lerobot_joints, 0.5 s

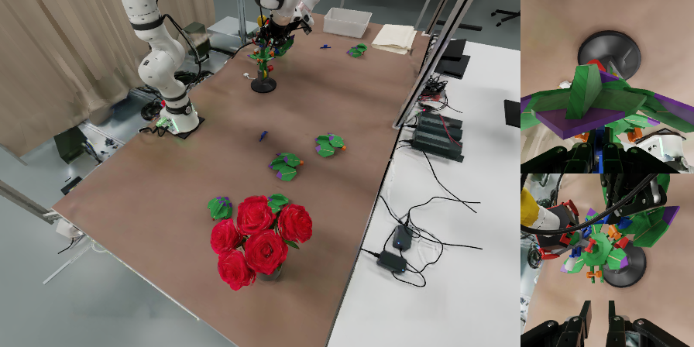R joints 13 -2 29 -120 31 105 -69, 278 -105 301, -44 24 -87, 89 22 -39, 23. L joints -16 5 -35 -125 -42 120 -65, 240 38 241, -48 -39 -78, 64 -77 -1, 9. Camera 859 -1159 866, -32 51 -80, 86 50 -3
{"right_j1.pos": 12.9, "right_j2.pos": -1.9, "right_j3.pos": 29.1, "right_j4.pos": -119.7, "right_j5.pos": 30.6, "right_j6.pos": 105.0, "right_j7.pos": -68.5, "right_grip.pos": 27, "left_j1.pos": -16.1, "left_j2.pos": 4.8, "left_j3.pos": -34.6, "left_j4.pos": -124.8, "left_j5.pos": -41.7, "left_j6.pos": 119.6, "left_j7.pos": -65.2, "left_grip.pos": 10}

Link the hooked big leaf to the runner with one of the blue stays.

{"right_j1.pos": 12.9, "right_j2.pos": -1.9, "right_j3.pos": 29.1, "right_j4.pos": -119.7, "right_j5.pos": 30.6, "right_j6.pos": 105.0, "right_j7.pos": -68.5, "right_grip.pos": 27, "left_j1.pos": -16.0, "left_j2.pos": 4.8, "left_j3.pos": -34.5, "left_j4.pos": -124.7, "left_j5.pos": -43.1, "left_j6.pos": 119.3, "left_j7.pos": -64.0, "left_grip.pos": 0}
